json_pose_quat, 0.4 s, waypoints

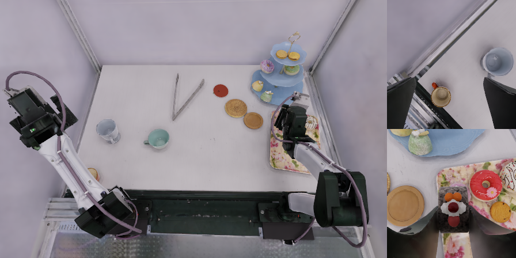R 358 -333 118, 87 -24 -44, -28 -96 -3, 31. L 198 497 302, 53 57 -63, 73 -69 -1, 86. Camera -178 14 941, 50 3 -86, 3 -100 -2
{"right": {"position": [0.358, -0.333, 0.118], "rotation": [0.061, 0.840, -0.126, 0.525], "gripper": 0.031}, "left": {"position": [0.198, 0.497, 0.302], "rotation": [0.174, -0.829, -0.356, -0.395], "gripper": 0.086}}

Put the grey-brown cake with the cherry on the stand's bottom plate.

{"right": {"position": [0.401, -0.400, 0.129], "rotation": [0.000, 0.822, -0.025, 0.568], "gripper": 0.012}, "left": {"rotation": [0.174, -0.829, -0.356, -0.394]}}
